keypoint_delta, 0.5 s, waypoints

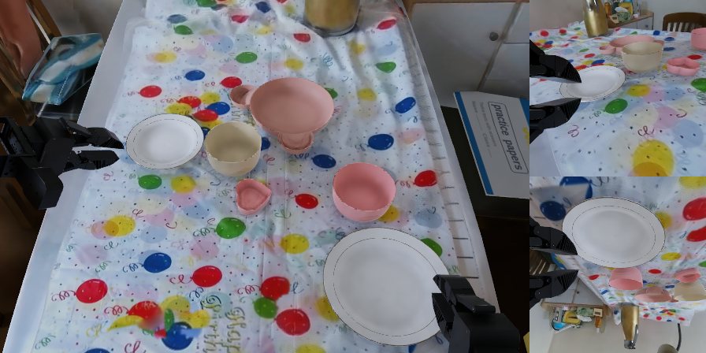R 247 598 294, 2 51 86, -2 -86 51, 21. L -273 635 589, 62 59 51, -49 81 -33, 22. Camera 699, 0 77 64, 100 0 0

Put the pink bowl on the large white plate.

R506508606464520480506526489 L500500500498504498502497501
